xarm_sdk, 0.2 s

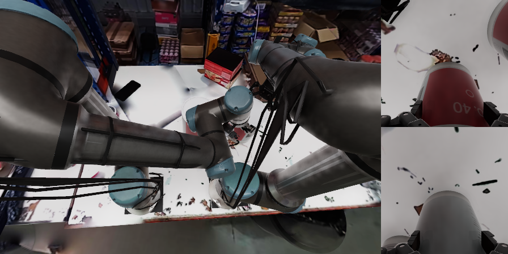R 335 -353 145, -28 32 -91, -76 -65 0, 88. L 247 -250 148, 28 -32 -90, 76 65 0, 88. Camera -111 6 757, 50 -6 -86, -6 -100 3
right.set_servo_cartesian([334.8, -352.6, 145.0, 179.9, 25.0, -49.6])
right.set_gripper_position(850)
left.set_servo_cartesian([247.4, -250.0, 147.7, 179.9, 25.3, 130.7])
left.set_gripper_position(850)

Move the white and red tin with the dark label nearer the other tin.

right.set_servo_cartesian([342.4, -361.7, 149.5, 179.9, 24.4, -49.2])
left.set_servo_cartesian([240.2, -239.7, 150.1, 179.9, 25.3, 131.1])
